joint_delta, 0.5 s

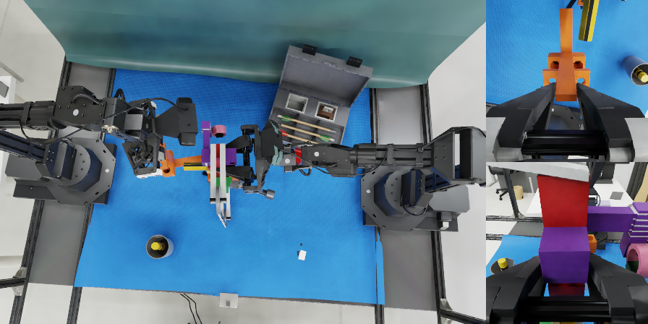R joints -4 -3 31 -29 -26 27, -2 44 292, -12 98 -13, 99 12 -1, 30. L joints 0 -15 1 2 94 -12, 5 167 331, 3 -14 -99, -97 -22 0, 20. Camera -195 -21 1047, 25 1 -97, 8 -100 1

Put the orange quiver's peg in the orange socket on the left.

R500500500500500500470 L471529495494477525480
